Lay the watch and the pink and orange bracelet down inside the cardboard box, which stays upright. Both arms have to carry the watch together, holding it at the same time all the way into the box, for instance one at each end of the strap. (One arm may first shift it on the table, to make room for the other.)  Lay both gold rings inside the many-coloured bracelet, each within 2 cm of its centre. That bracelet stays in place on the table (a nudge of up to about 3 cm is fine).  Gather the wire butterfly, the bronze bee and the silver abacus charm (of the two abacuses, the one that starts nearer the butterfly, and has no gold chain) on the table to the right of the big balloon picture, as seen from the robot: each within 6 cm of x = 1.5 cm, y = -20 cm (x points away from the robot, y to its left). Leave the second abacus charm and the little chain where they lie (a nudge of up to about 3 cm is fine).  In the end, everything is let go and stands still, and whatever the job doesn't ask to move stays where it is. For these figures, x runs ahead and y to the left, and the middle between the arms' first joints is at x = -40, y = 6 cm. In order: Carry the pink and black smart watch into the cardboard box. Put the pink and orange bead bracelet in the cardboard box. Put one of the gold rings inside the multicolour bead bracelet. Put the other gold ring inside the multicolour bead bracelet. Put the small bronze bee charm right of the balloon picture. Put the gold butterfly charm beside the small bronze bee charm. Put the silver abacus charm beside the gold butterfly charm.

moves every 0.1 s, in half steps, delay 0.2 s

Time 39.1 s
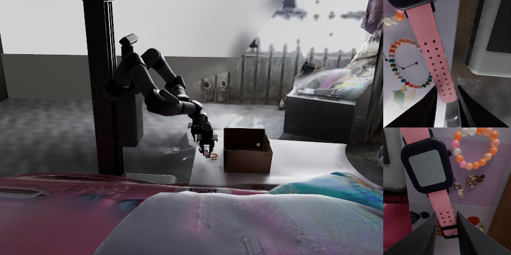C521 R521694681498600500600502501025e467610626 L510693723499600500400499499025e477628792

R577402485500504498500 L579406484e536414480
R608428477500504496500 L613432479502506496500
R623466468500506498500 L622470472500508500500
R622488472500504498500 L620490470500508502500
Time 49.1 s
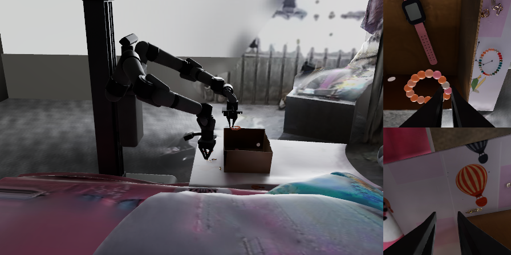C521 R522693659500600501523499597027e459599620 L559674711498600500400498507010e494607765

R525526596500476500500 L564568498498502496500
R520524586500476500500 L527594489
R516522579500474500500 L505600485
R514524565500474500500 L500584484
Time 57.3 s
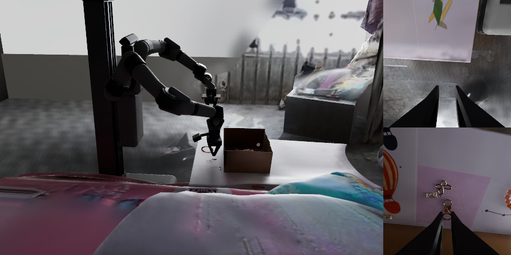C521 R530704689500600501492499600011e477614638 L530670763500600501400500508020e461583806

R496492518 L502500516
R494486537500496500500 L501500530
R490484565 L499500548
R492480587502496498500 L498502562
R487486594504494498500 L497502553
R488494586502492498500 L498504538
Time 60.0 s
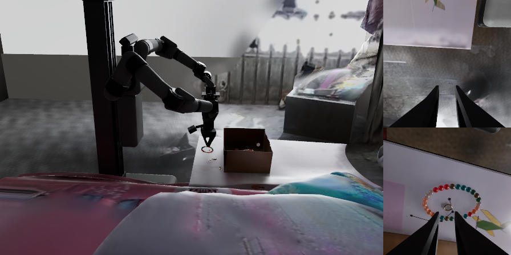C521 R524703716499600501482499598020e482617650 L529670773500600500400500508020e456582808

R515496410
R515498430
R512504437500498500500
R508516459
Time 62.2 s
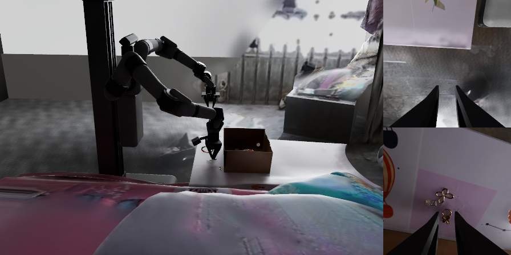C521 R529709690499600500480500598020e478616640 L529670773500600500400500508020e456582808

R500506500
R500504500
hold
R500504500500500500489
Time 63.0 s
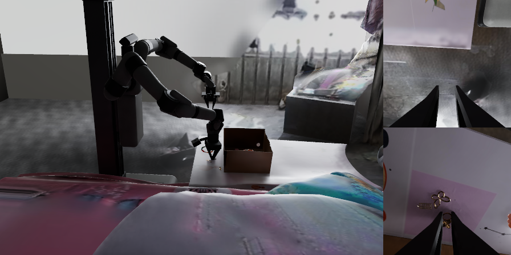C521 R529710691499600501479499598011e478618641 L529670773500600500400500508020e456582808

R500488496
R502470496
R503460494
R505470493
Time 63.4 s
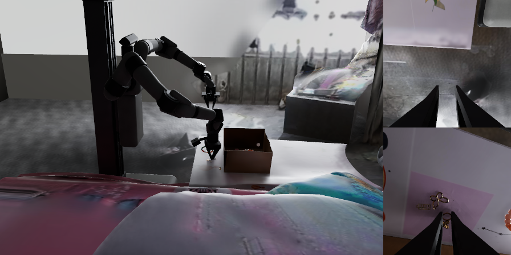C521 R528708691498600502479498598011e478617640 L529670773500600500400500508020e456582808

R503488494
R499498494
R497500494
R499500494
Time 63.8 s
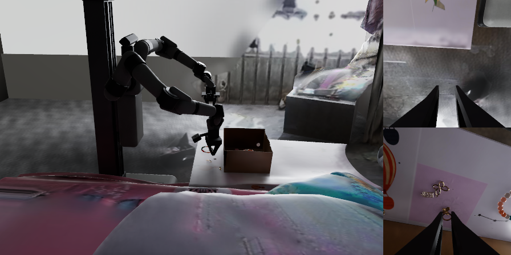C521 R529704691500600501479499598011e478614639 L529670773500600500400500508020e456582808

R499500494
hold
hold
hold
hold
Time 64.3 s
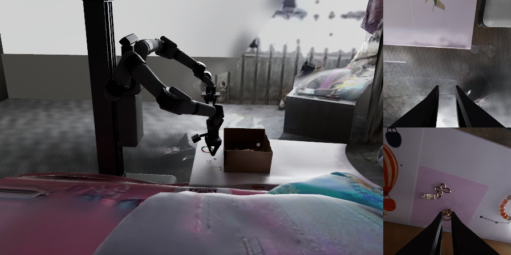C521 R529704690500600501479499598011e478614640 L529670773500600500400500508020e456582808

R494490525
R487482548498502500500
R483480576
R483482594
R479490596504498500500
R480496586
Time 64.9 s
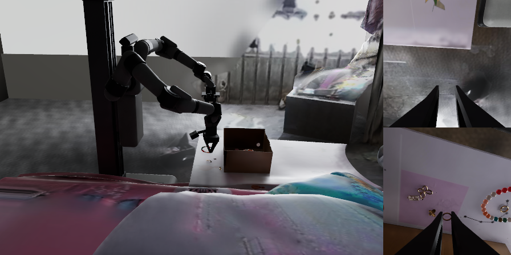C521 R526702701499600499482501598011e479613642 L529670773500600500400500508020e456582808

R483502572500502500500
R482506568
R483520556
R490530539
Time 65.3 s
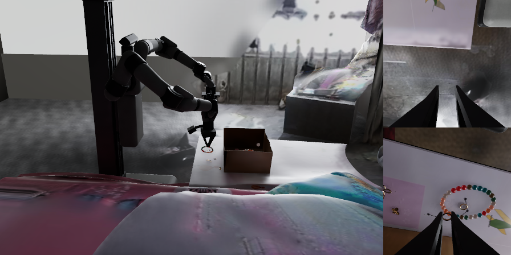C521 R523702715500600499483501599011e481616648 L529670773500600500400500508020e456582808

R496536517
R499530508502502500500
R499520510
R499514510
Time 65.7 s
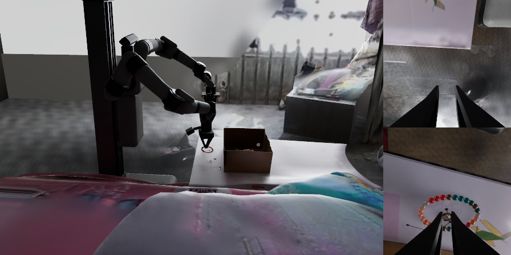C521 R521707719500600499483501599011e482619652 L529670773500600500400500508020e456582808

R501508508502500500510
R501502508502500500510
R501500506500500500507
R501500506
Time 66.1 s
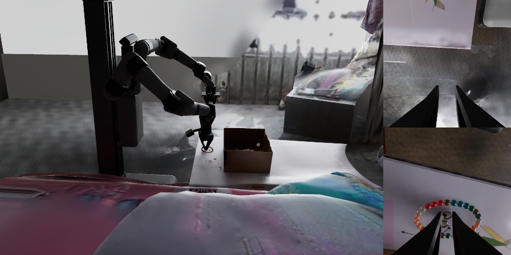C521 R521709720500600500484500599019e482621652 L529670773500600500400500508020e456582808

R501486506
R502472504
R508460483499500494500
R520450460499500488500
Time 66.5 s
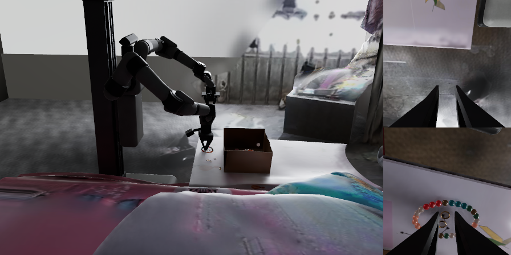C521 R520707721499600501483499599020e482619651 L529670773500600500400500508020e456582808

R534470420499504488500
R542490397499504490500
R540500396497504490500
R535498408497502490500
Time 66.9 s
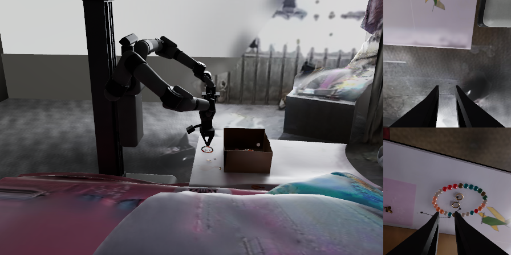C521 R524701712506600501484500599020e480614645 L529670773500600500400500508020e456582808

R531498429499502490500
R526502439501502490500
R516514458501500492500
R511522473
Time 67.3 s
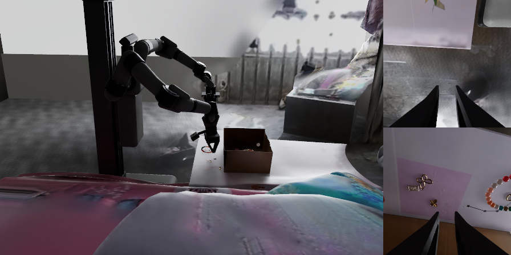C521 R531702694513599499487503599020e476612638 L529670773500600500400500508020e456582808

R503524490
R502520496
R500508504
R501502506
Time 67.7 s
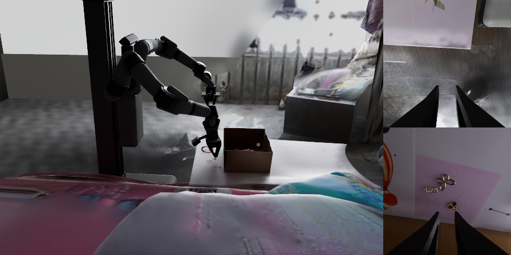C521 R533706689515599498487504599020e475612636 L529670773500600500400500508020e456582808

R503498506
R503498506
R501498506
R502498504
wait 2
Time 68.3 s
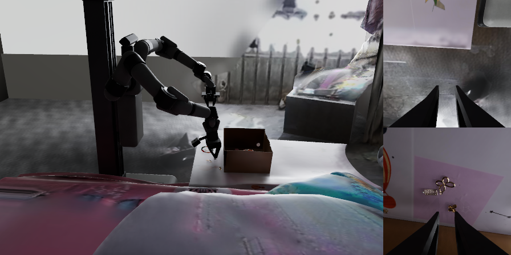C521 R533706689515599499487503599020e475613636 L529670773500600500400500508020e456582808

hold
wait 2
R501508506
R501514514
R499516512
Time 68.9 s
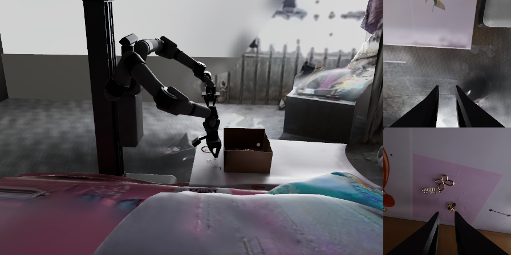C521 R533707690515599499487503599020e475613636 L529670773500600500400500508020e456582808

R499514506
R500510500
R500506500
R500504502
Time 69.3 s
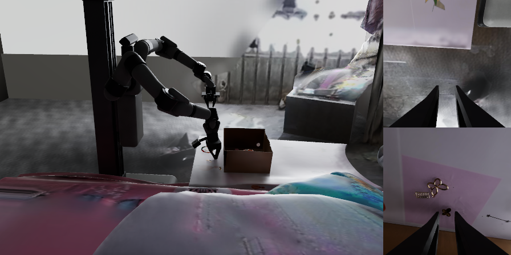C521 R533709691515599499486503599020e476615638 L529670773500600500400500508020e456582808

hold
R500504500500502500488
R500504500500502500488
R500504498498502500494
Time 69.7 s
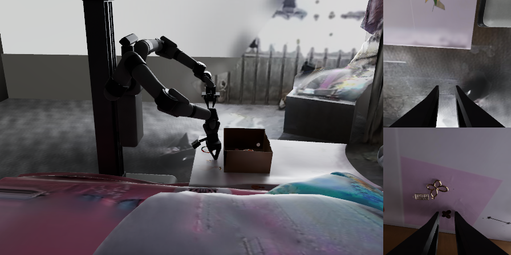C521 R533710691515599499486503599017e476615638 L529670773500600500400500508020e456582808

R500502496
R500496496
R502490496
R502474496
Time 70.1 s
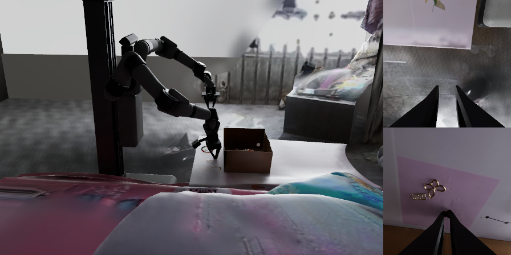C521 R533710692515599499486503599008e476615638 L529670773500600500400500508020e456582808

R500460498
R502468496
R501488492
R499498492
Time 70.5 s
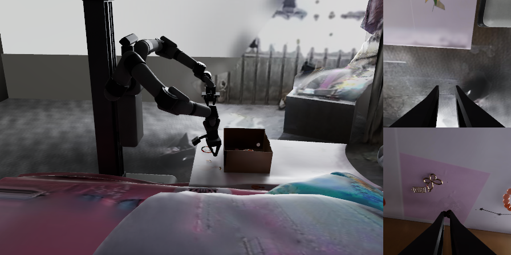C521 R534704693515599500487502599008e476613637 L529670773500600500400500508020e456582808

R497500492
R497500494
R497500494
hold
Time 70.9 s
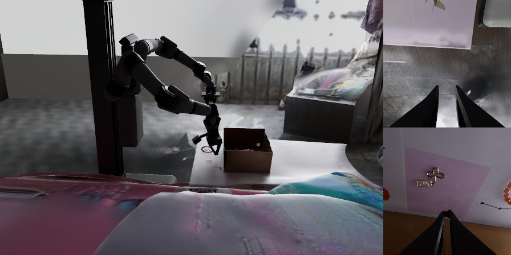C521 R534704692515599499487503599008e476612637 L529670773500600500400500508020e456582808

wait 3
R496494478502504502500
R494490456502508504500
R490488415501510506500
R490482393501510506500
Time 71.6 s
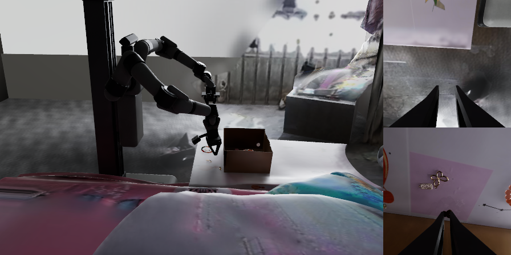C521 R532704688513599499489502599008e474610634 L529670773500600500400500508020e456582808

R488488381501510506500
R487494385500510504500
R488498395500510504500
R490498396500512504500
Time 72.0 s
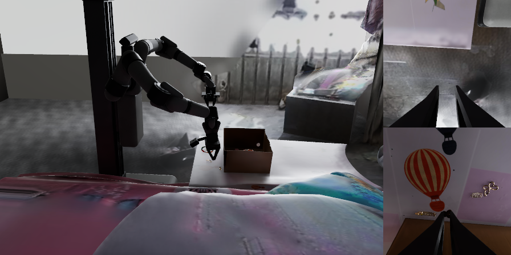C521 R529702670509600500495501600008e468606628 L529670773500600500400500508020e456582808

R493498406500512504500
R492500414501510506500
R492500422501510506500
R493500428501510506500
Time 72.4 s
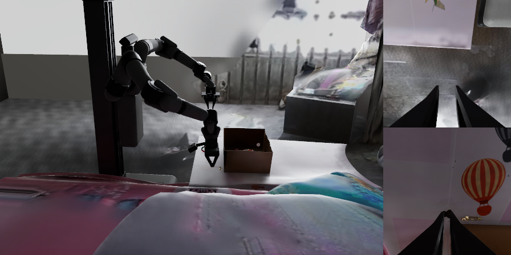C521 R527701651505600499502500600008e463603623 L529670773500600500400500508020e456582808

R490510441503510506500
R491516449503510506500
R493526465500508504500
R496534476500506504500
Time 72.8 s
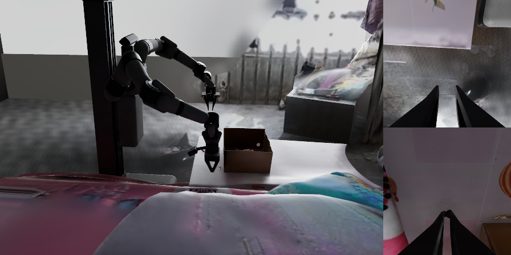C521 R526702636501600500510500600008e462603621 L529670773500600500400500508020e456582808

R497534494
R500530504
R503520510
R505514510
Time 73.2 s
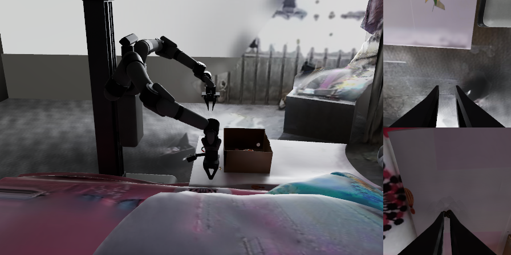C521 R524708631499600499513501599008e462606621 L529670773500600500400500508020e456582808

R504506504502500498518
R504504504502500498518
R506502503500500498511
R506502501
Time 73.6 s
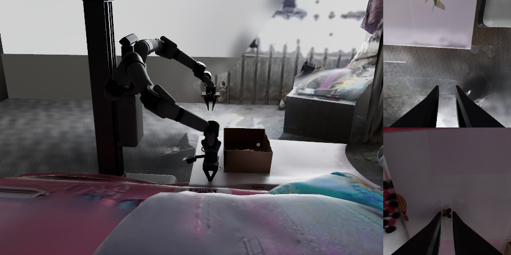C521 R524709632498600500512500599019e463608622 L529670773500600500400500508020e456582808

R506488503
R507474505
R502462520500514500500
R503450534500528498500
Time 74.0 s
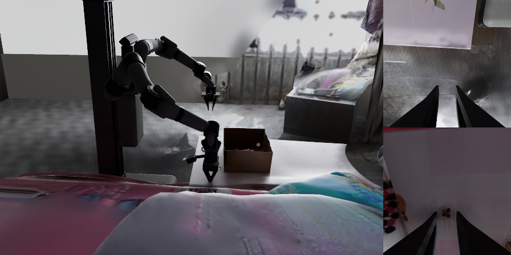C521 R525708633499600501513499599024e462606621 L529670773500600500400500508020e456582808

R500468566498534498500
R501484590498536498500
R497496611500536500500
R495498619500534500500
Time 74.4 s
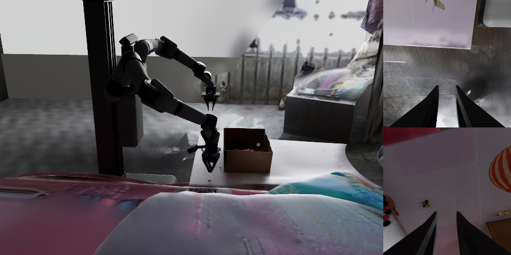C521 R525701646500600500536500593024e461602621 L529670773500600500400500508020e456582808

R495500615500534500500
R499496613500534500500
R499498597500534500500
R497500591502534500500
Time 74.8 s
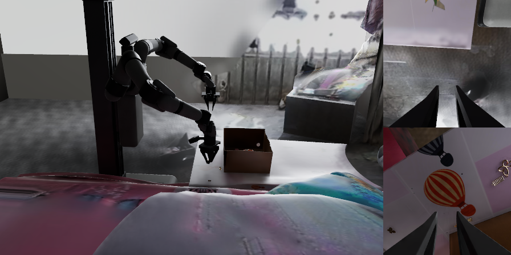C521 R524701668500600500559500580024e463603623 L529670773500600500400500508021e456582808

R495506577500530502500
R491512569500526502500
R491522549500514502500
R491528535
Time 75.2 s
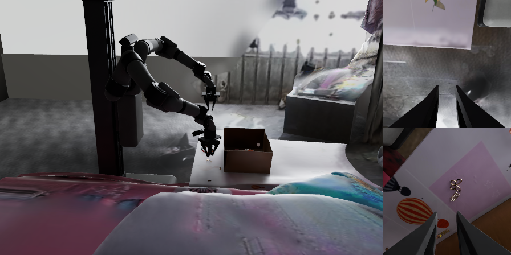C521 R525701683501600499576499564024e467607627 L529670773500600500400500508021e456582808

R495528515
R498522502
R500512500
R500506502
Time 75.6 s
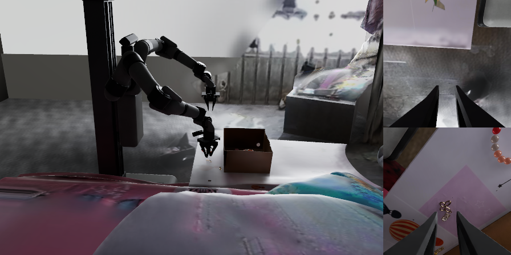C521 R524705688500600500577500564024e469610629 L529670773500600500400500508021e456582808

R502504502
hold
hold
hold
hold
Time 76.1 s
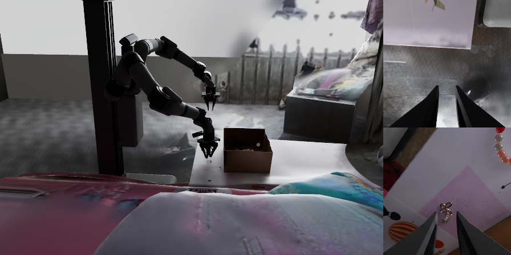C521 R523706688500600500577500564024e469611629 L529670773500600500400500508021e456582808

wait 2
R498508500
R496514500
R496516500
R498514502
R500508502
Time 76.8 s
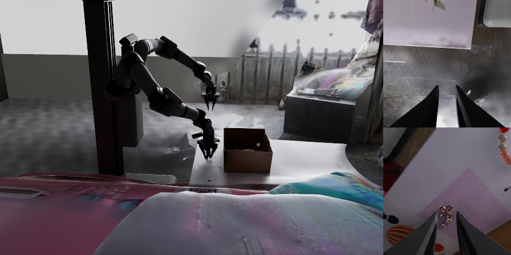C521 R523709688500600500577500564024e470612630 L529670773500600500400500508021e456582808

R500506502
hold
hold
R500502500502498500488
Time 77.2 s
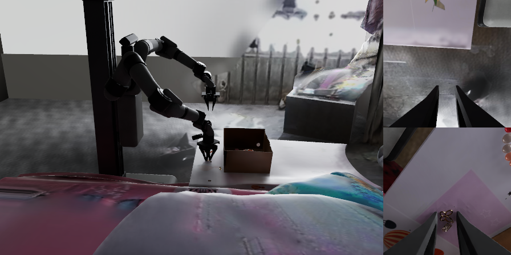C521 R523710688500600500577500564024e470613630 L529670773500600500400500508021e456582808

R500502500502500500488
R498502498500500500493
R498502498
R498494500
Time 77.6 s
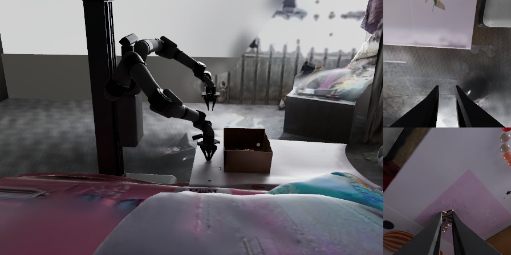C521 R523710688500600500577500564016e470613630 L529670773500600500400500508021e456582808

R498486500
R498472498
R500460500500500500507
R503468494
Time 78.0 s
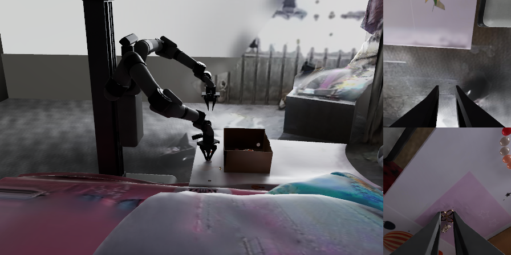C521 R523709689500600501577499564016e470613630 L529670773500600500400500508021e456582808

R503486494
R499496494
R500496496
R500496496
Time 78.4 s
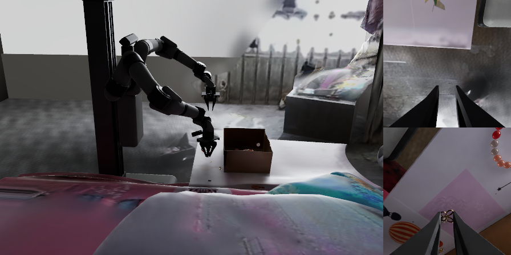C521 R523705688500600500577500564016e469610629 L529670773500600500400500508021e456582808

R500496498
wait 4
R498492478500502500500
R496488456500506500500
R496486416500508500500
R492486396500506500500
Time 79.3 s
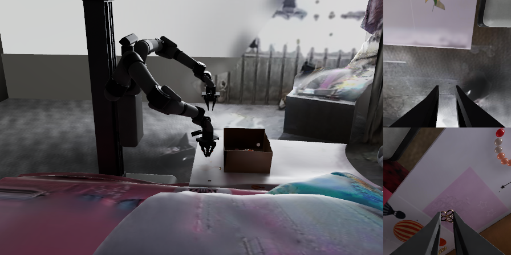C521 R522704684499600500578501562016e466608627 L529670773500600500400500508021e456582808

R493490390500508498500
R494494398500508498500
R493498410502506500500
R496498414502508500500
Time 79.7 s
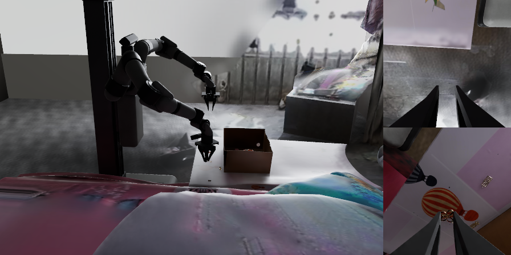C521 R520702666499600500581501559016e459603620 L529670773500600500400500508021e456582808

R496498418500508498500
R493500428500508498500
R494508440500506500500
R497514446502506500500
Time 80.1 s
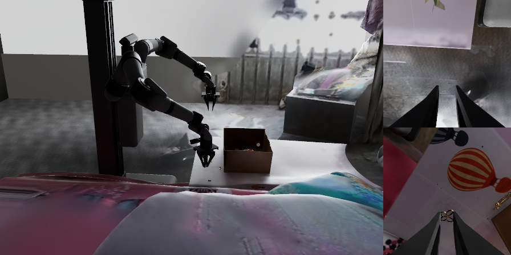C521 R519701650499600500584501554016e453599616 L529670773500600500400500508021e456582808

R497526464502506500500
R494536478502506500500
R497534494
R500530500
